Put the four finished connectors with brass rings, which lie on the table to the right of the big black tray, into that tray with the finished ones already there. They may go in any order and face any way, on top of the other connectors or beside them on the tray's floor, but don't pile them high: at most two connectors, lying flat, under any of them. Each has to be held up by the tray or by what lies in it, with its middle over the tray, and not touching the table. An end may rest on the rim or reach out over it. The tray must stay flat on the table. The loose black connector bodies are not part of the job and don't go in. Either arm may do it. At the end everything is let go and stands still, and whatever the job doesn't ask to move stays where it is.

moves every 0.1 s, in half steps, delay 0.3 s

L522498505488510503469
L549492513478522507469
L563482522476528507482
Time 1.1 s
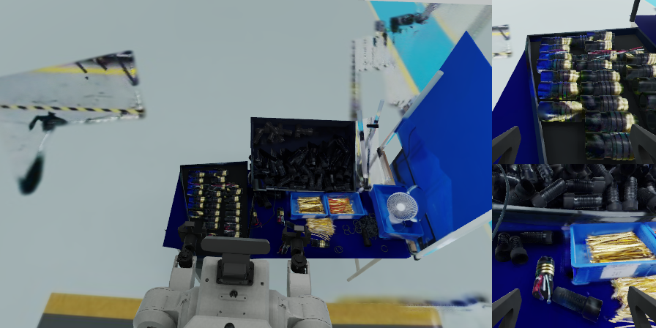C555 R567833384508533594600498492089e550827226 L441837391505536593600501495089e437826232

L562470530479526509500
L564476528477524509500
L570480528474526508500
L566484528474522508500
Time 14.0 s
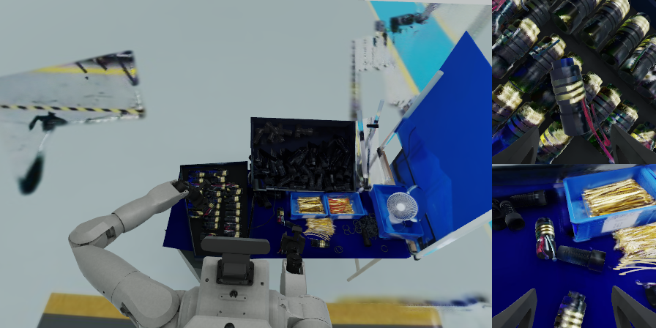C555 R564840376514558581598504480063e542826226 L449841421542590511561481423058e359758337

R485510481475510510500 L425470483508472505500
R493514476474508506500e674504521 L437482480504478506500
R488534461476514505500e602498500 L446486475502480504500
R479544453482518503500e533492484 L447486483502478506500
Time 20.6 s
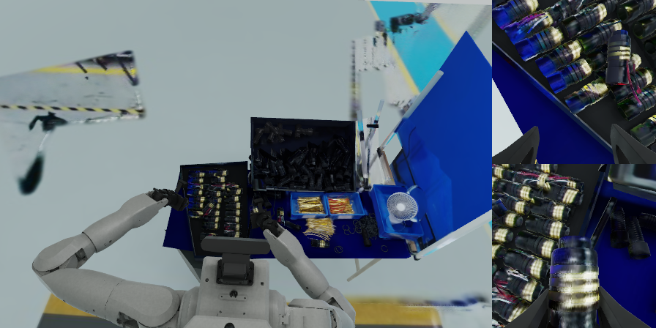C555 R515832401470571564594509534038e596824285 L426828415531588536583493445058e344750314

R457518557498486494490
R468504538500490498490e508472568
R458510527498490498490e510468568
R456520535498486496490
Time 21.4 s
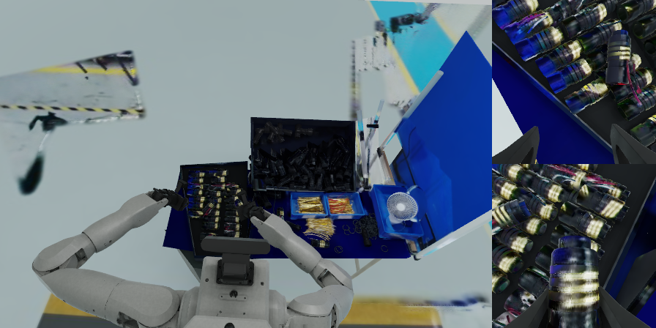C555 R498840413463575554587508549038e597816311 L426828415531588536583493445058e344750314

R454548533496486496490e495452578
R479522547500494496490e494458564
R488510541
R485514521502498500490
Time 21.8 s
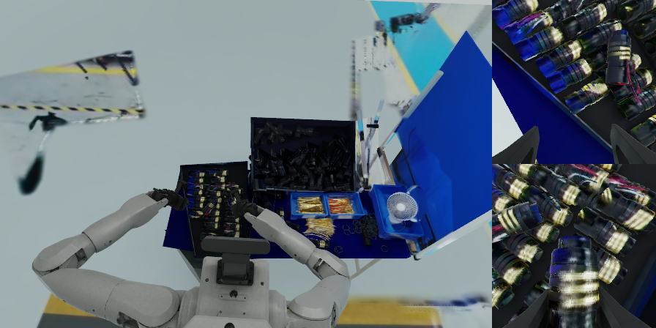C555 R489847416458577548582509556038e595812321 L426828415531588536583493445058e344750314

R480530503e498480526
R482538493496496500490e504478526
R494518506500496498490
R501494524
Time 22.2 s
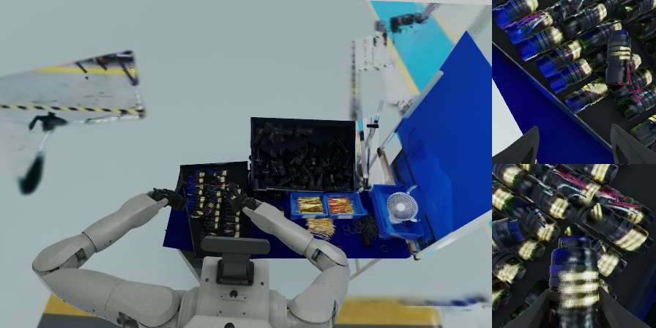C555 R487850424459577549582507557038e594806329 L426828415531588536583493445058e344750314

R501500514
R498512500e507484514
R498520496e509482515
R500518498
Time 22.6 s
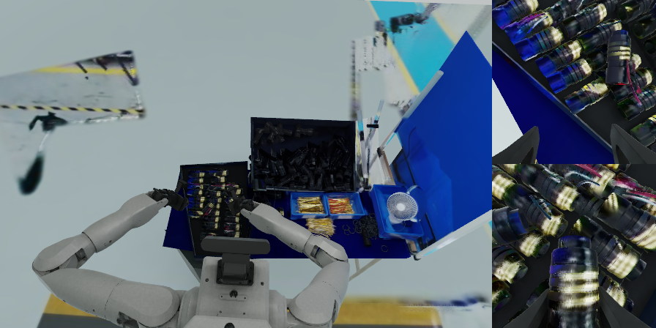C555 R486854424459578547581507559038e594804333 L426828415531588536583493445058e344750314

R507500514
R504500508502502500523
R502500502500500500523e504492506
R500500500500500500521e504492506
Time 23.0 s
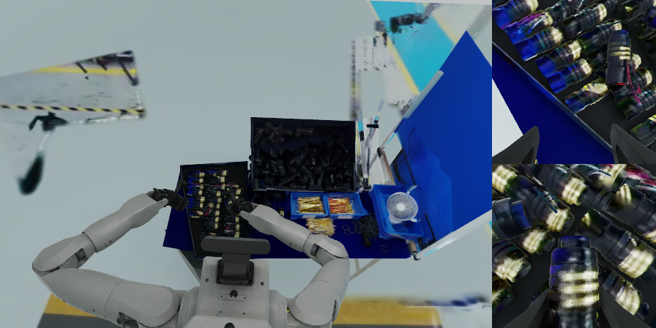C555 R484858422458578546580508559038e594802334 L426828415531588536583493445058e344750314

R502500502500500500505
hold
R502504498
hold
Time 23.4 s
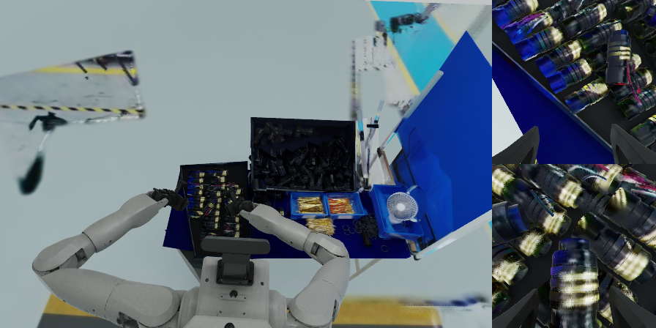C555 R484857423458578547580507559059e595801335 L426828415531588536583493445058e344750314

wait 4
R507474492
R515444485
R541418475500504502500
R565406474498508502500
R590420464496512502494e588456469
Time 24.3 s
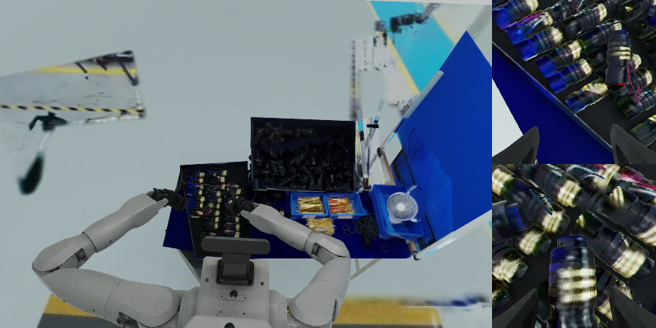C555 R485855422458578546580508559059e597800335 L426828415531588536583493445058e344750314

R604438460494514502494e596450460
R596456464494512502500
R587464477496512502500
R575472479498512504500
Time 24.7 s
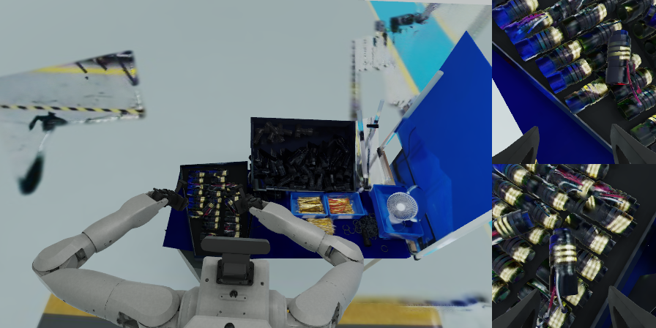C555 R497838417459578548584511554055e609795330 L426828415531588536583493445058e344750314

R549488481496506504500e545466477
R549490477496506502500e545462477
R561484482496508502500
R573470487498512504500
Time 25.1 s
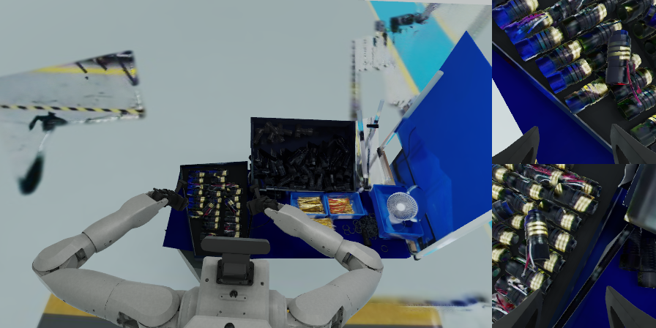C555 R514831412461578549588514546053e622788322 L426828415531588536583493445058e344750314

R560482492498510502500
R557494486496508504500
R561498478494508506500
R569498476494510506500
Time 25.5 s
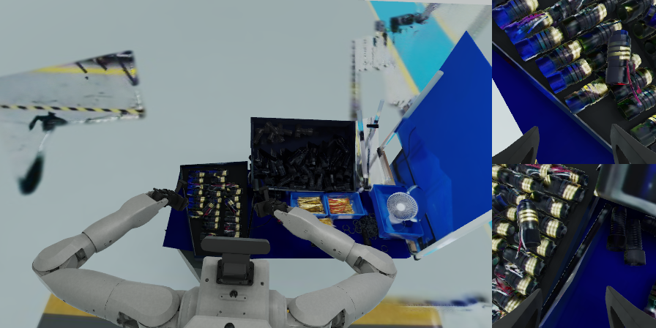C555 R525828409462579549590518540053e631781316 L426828415531588536583493445058e344750314

R561498488498510502500
R560504490498510502500
R563510488494512504500
R569516484492512506500
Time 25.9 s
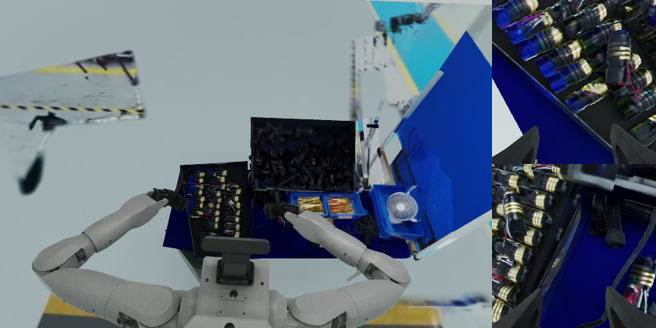C555 R536828405462579549591522534053e638776308 L426828415531588536583493445058e344750314

R560512490496510502500
R554524499498512500500
R552538505496514502500
R554550503494516504500
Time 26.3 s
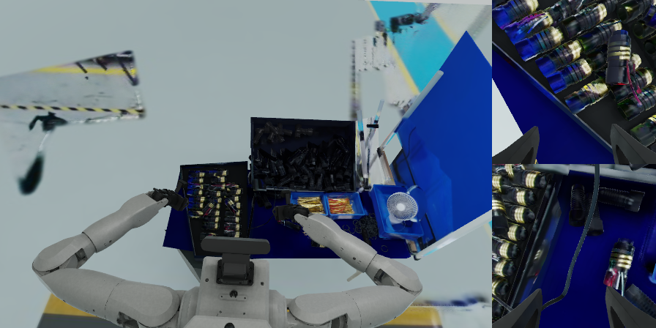C555 R548830403463579549593527527053e643771301 L426828415531588536583493445058e344750314

R540536500496512502500
R522546507496512496500
R505558516496514494500
R495564520496516494500
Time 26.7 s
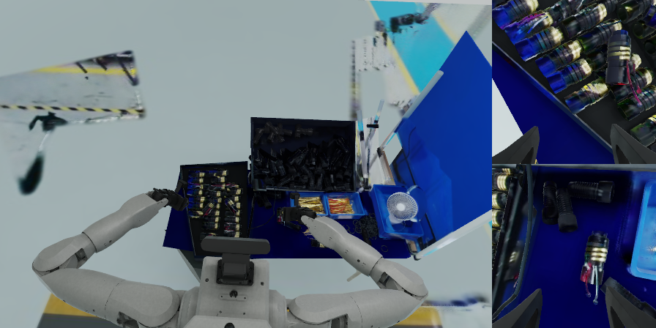C555 R558836404467579551594529517053e645770297 L426828415531588536583493445058e344750314

R485556511496512496500
R483542509498508496500e473544514
R483530511498506496500e475538512
R483528509498504496500
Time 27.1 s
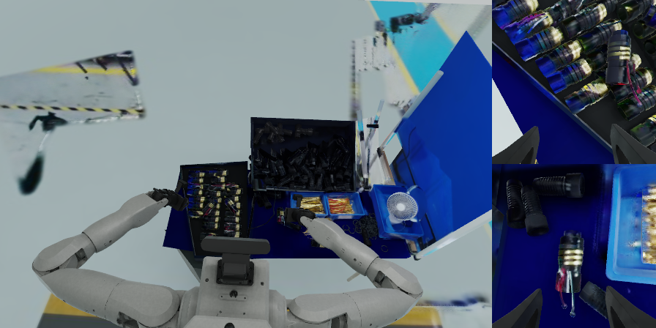C555 R562846407476582552597525506053e642774298 L426828415531588536583493445058e344750314

R482524507498502496500
R486516507500502496500
R490514507500504498500
R488514507
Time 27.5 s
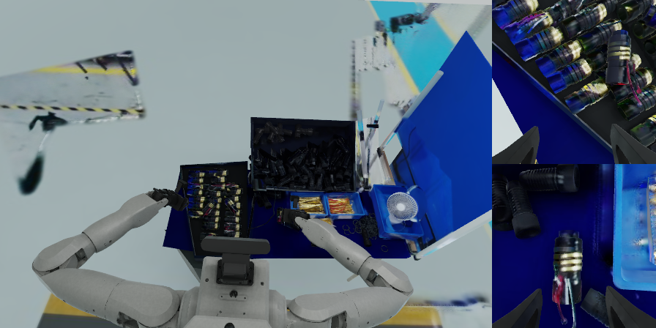C555 R560852409481583552598522501053e638780301 L426828415531588536583493445058e344750314

R490514507500502498500
R488514505498502496500
R490510503
R490502501
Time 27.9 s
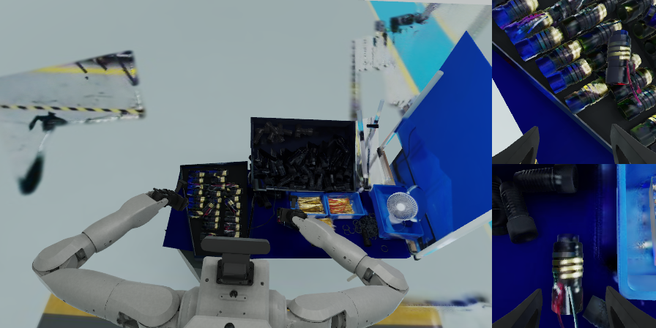C555 R559855411484584552598520499053e636783302 L426828415531588536583493445058e344750314

R494500500
R496500500
R496500498
hold
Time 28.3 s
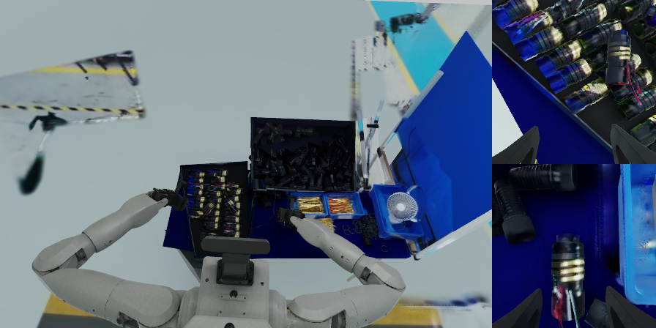C555 R558857411485584552598519498053e635785304 L426828415531588536583493445058e344750314

hold
R489518511
R483534517
R479538517500498498500
R479530513
R487524515
R495520514
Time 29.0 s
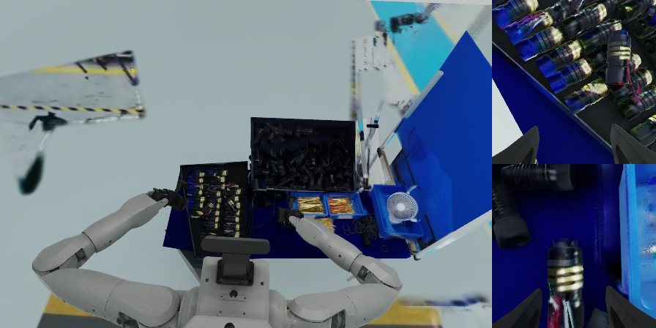C555 R557861413486585551598517497053e633787305 L426828415531588536583493445058e344750314

R497518512
R493512510
R493512508
R493510508
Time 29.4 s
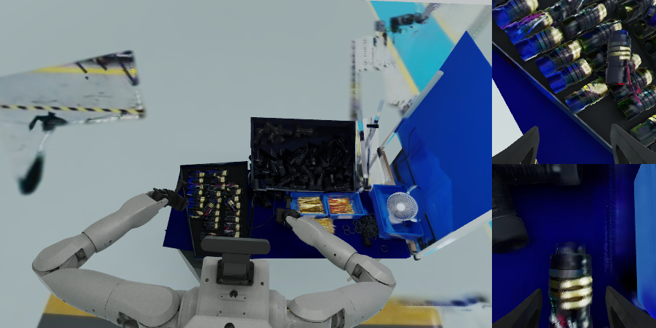C555 R555866415486585551599517498053e629790307 L426828415531588536583493445058e344750314

R495510510
R496508508
R498504506500500500460
R500502502500500500460
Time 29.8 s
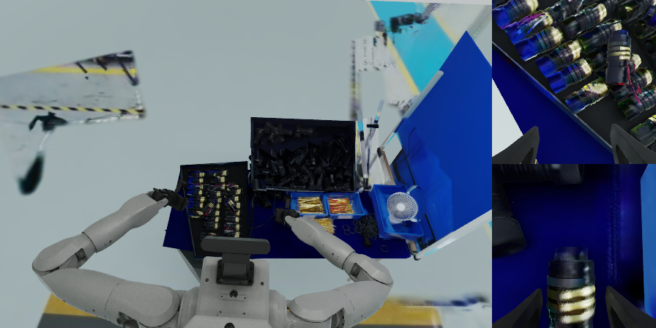C555 R555869416486585551599517498053e628791308 L426828415531588536583493445058e344750314

R498500502500500500462
R498498502500500500465
R498498502500500500465
R498498502502500500465
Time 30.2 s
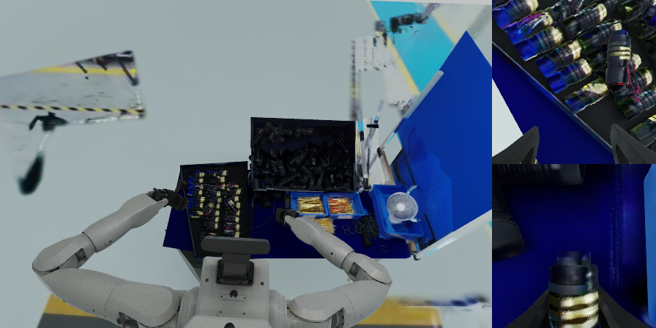C555 R555869417486585551598517498037e627792309 L426828415531588536583493445058e344750314

hold
hold
hold
hold
R504482500500500506490
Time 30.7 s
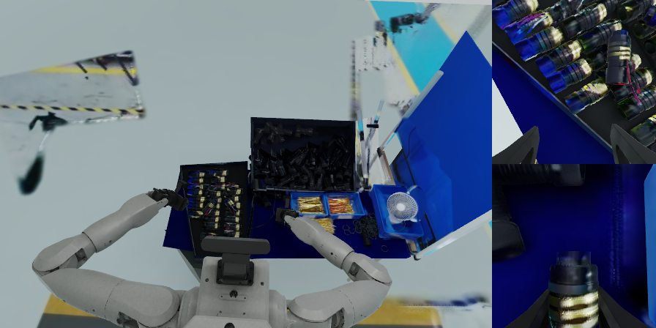C555 R554869417486585551599517498037e628791309 L426828415531588536583493445058e344750314

R510464497500498508490
R522438493501496520490
R548420493502494526490
R545404481503494518490
R526396468504494508490
R491390456504488504490e538458462
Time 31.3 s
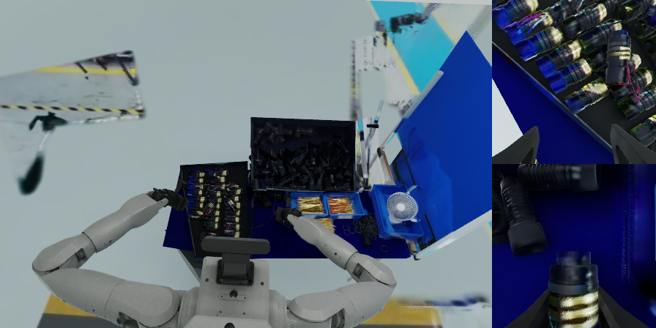C555 R553862416474582551596529502037e631788306 L426828415531588536583493445058e344750314

R475386457506484502490e528464468
R457402459506482498490
R439426450504480494490
R432450468504482492490
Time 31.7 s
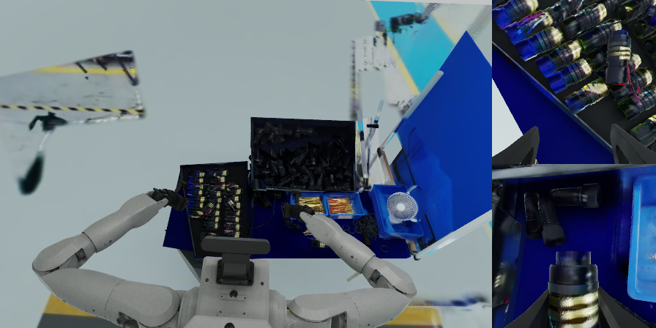C555 R557840411466578552593535508037e640778299 L426828415531588536583493445058e344750314

R423464485504482494490
R419476491504484496490
R445488491502490498490
R445496493500490496490
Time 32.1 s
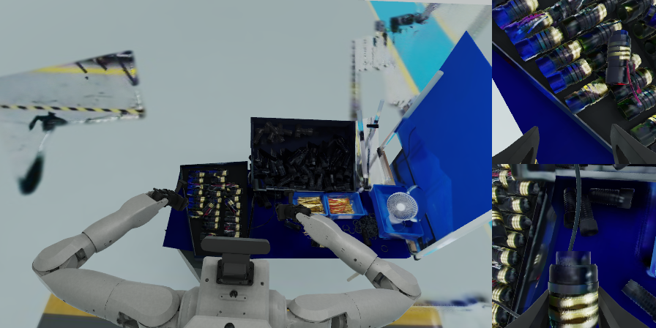C555 R546827404464579550593530520037e641775300 L426828415531588536583493445058e344750314

R438504498500488492490
R424504499502486494490
R436498498502488500490
R444504499502490496490
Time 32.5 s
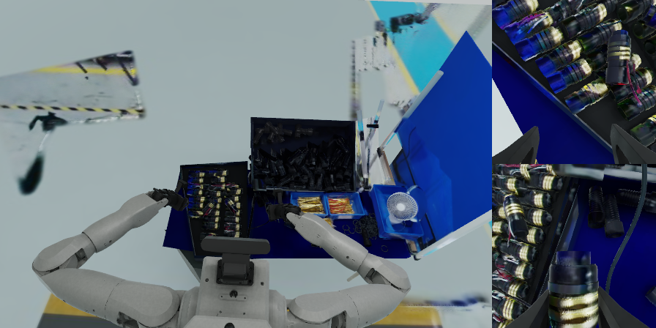C555 R535826402463580547593526527037e636780306 L426828415531588536583493445058e344750314

R444512503502490492490
R432516504502488492490e459510555
R438506500500490498490e473496548
R446502507502492498490
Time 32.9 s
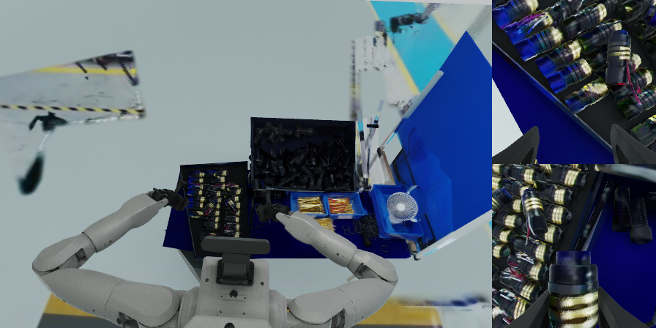C555 R523828402463581545591523534037e630785313 L426828415531588536583493445058e344750314

R447502517504492496490
R436520510502490492490
R442516496500490496490e469496544
R442516496500490498490e471490546
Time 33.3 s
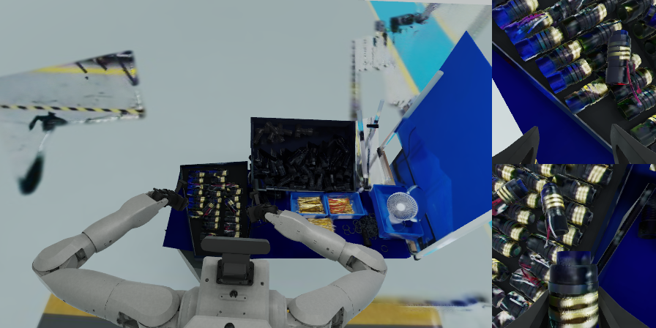C555 R511830402462582543589520540037e623787322 L426828415531588536583493445058e344750314

R447514511502490496490
R441514524506490494490
R448514505502492496490
R449528493500490498490e468492536
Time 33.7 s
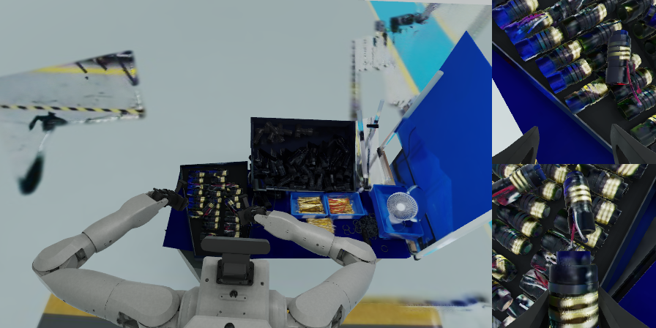C555 R500836401462584539587517547037e616789329 L426828415531588536583493445058e344750314

R452542497500490496490e466490540
R456542509502492494490
R465516518504496496490
R470520506
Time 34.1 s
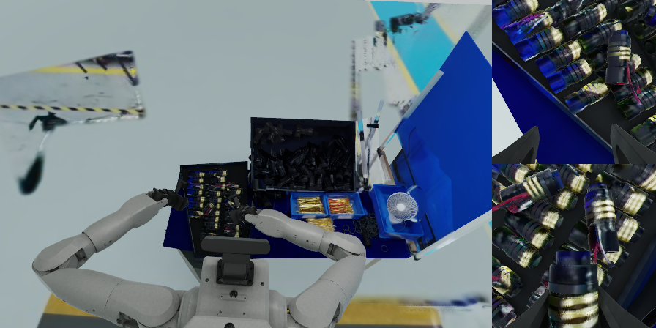C555 R489842401462585537584514552037e608790336 L426828415531588536583493445058e344750314

R482530499500496500490e487492517
R492536498500496498490e493488516
R494524504
R495506514
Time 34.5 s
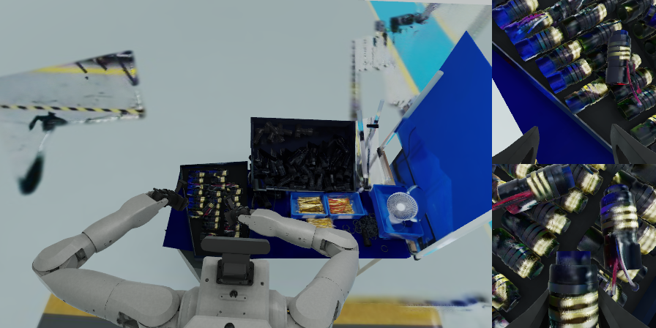C555 R483848403463585537582512555037e602790340 L426828415531588536583493445058e344750314

R492506506
R494510500
R496514500
R500516500
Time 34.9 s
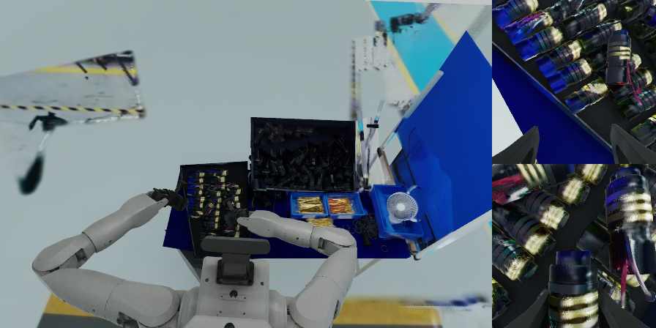C555 R483853403464586537582510556037e601789342 L426828415531588536583493445058e344750314

R500518498
R498514496
R498508496500498500525
R498502496500498500525
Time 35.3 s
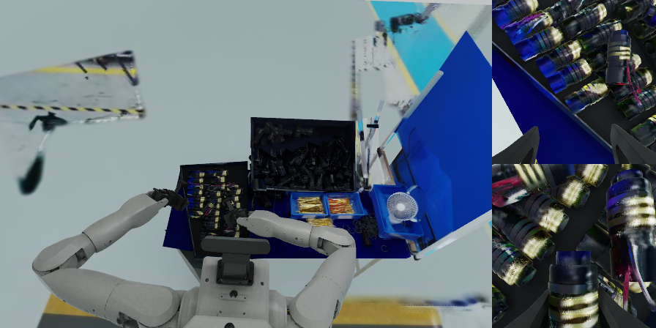C555 R482855404464586537582510556037e600790342 L426828415531588536583493445058e344750314

R500500500500500500522
R500502498500500500505
hold
hold
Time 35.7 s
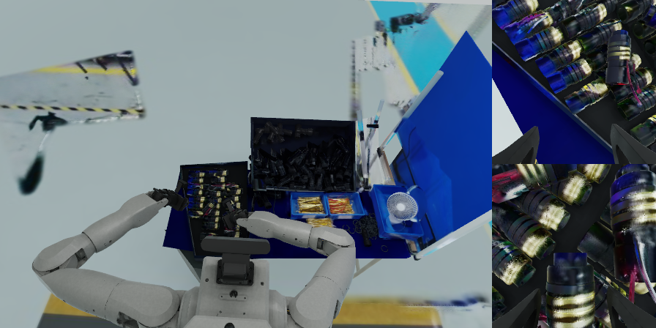C555 R482856403464586537582510557057e600790342 L426828415531588536583493445058e344750314

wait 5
R508472494
R515444489
R541420477502494500500
R579412483508492500500
R593432486510492497500
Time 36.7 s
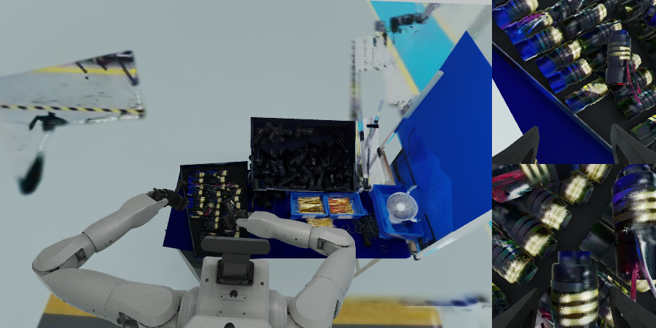C555 R482854401463586536581511557059e602789341 L426828415531588536583493445058e344750314

R589456486508492498500
R577468483506492498500e572446468
R555480487504494498500e551456479
R555478487506492498500
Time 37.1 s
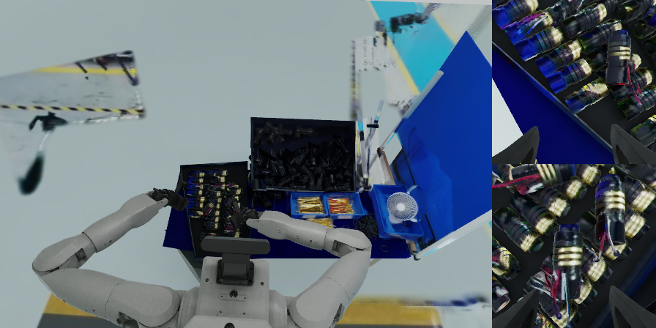C555 R493839397461584538578508562059e614782337 L426828415531588536583493445058e344750314

R562470490508490500500
R575474481506490500500
R570488490504496498500
R566492490504496498500
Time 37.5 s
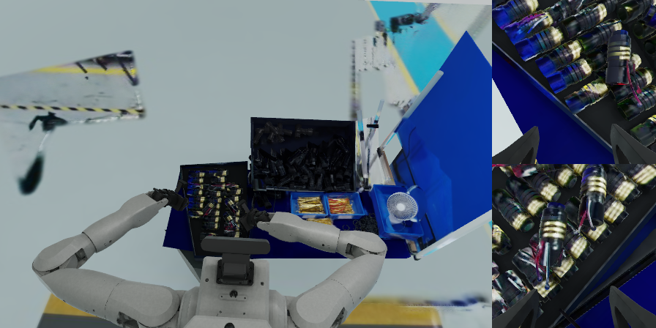C555 R503835393458583538573506568059e625774332 L426828415531588536583493445058e344750314

R567488486506492500500
R575486477506490500500
R570492492506496498500
R566494494504496498500e534482442
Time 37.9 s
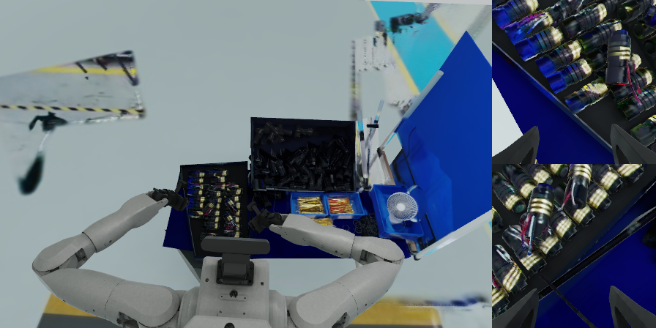C555 R515833390456581538569504572059e635767322 L426828415531588536583493445058e344750314

R565496488504490500500e536482434
R577502479504490500500
R569510482502496498500
R567506488502496500500
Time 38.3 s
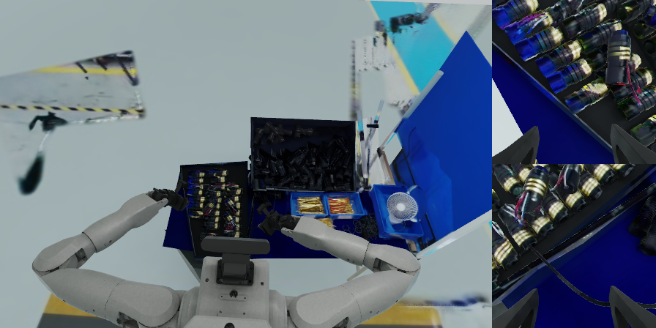C555 R527830388453580538564500577059e642761312 L426828415531588536583493445058e344750314

R567504488504490502500
R579508485504490502500
R570508494504496498500e519486443
R568508498504496498500e515490447
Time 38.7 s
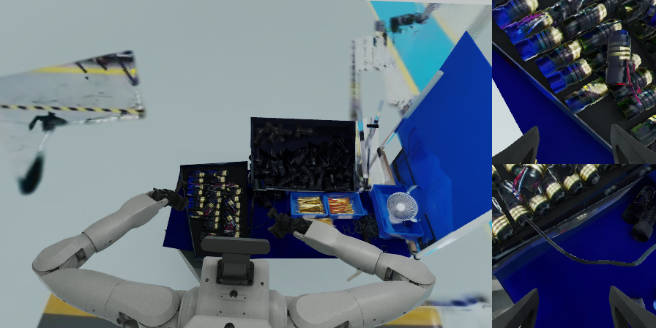C555 R538831383450578536558499582059e648757301 L426828415531588536583493445058e344750314

R565514488502490502500
R577528473498490502500
R571520488500496498500
R568514494502496500500
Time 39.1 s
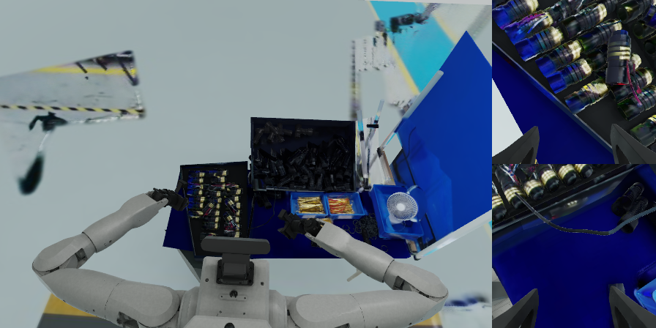C555 R549831383446576536551496586059e652753291 L426828415531588536583493445058e344750314

R568516490504490502500
R575520487504488502500
R566518490
R566518492500496498500
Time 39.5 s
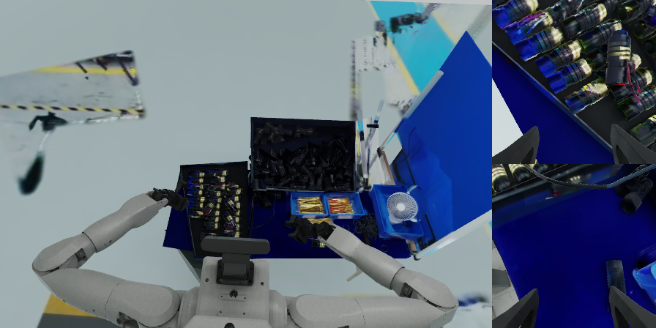C555 R562835379443575532545496589059e654749283 L426828415531588536583493445058e344750314

R563518488502490502500
R573526487502490502500
R559522488500494500500
R562522490500494500500
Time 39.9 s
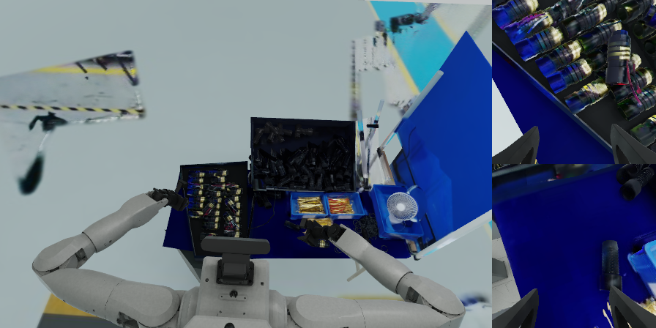C555 R573838377439574530539495592059e655746278 L426828415531588536583493445058e344750314

R564522490502490502500
R575530489502490502500
R558526490500494500500
R556526491500494500500
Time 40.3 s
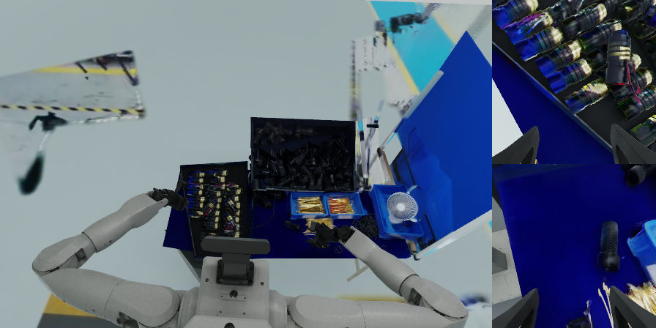C555 R584842375436572526532494595059e655745275 L426828415531588536583493445058e344750314

R556528491500490502500
R564534492500490500500
R556532493500492500500
R534526498500492502500
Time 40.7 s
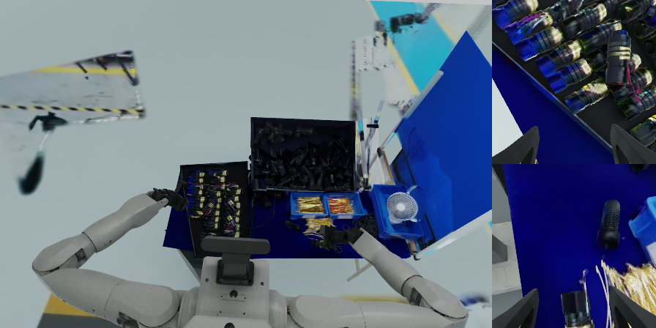C555 R596847373433571522526493596059e655746275 L426828415531588536583493445058e344750314

R522524501500494502500
R516522501
R516518497500496500500
R514514497
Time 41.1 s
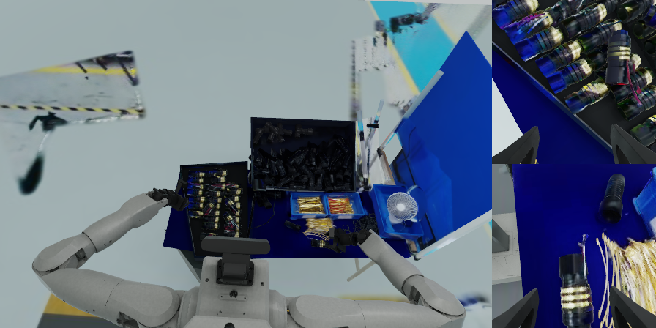C555 R606852372432571519520493598059e655747276 L426828415531588536583493445058e344750314

R512514499500496500500
R510512499e496516500
R510514499e496516500
R512516493498498500500
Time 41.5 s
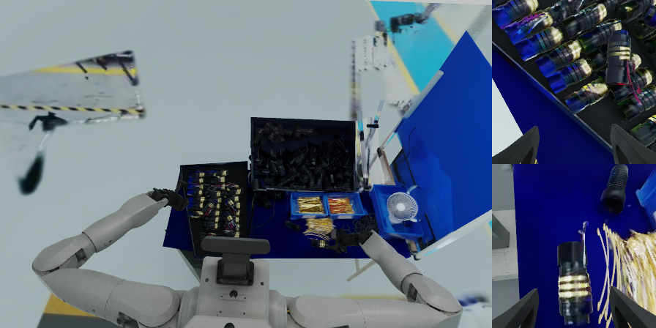C555 R609855372431570518518493598059e654749278 L426828415531588536583493445058e344750314

R509520485
R503512490
hold
hold
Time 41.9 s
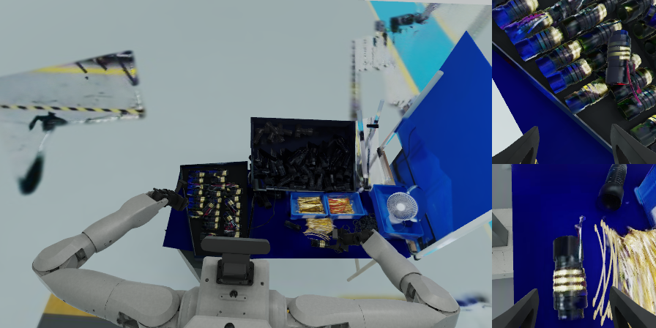C555 R610857372431570517516492598059e654751278 L426828415531588536583493445058e344750314

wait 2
R492520506502496502500
R483536509502492502500
R479540509500494500500
R472534504
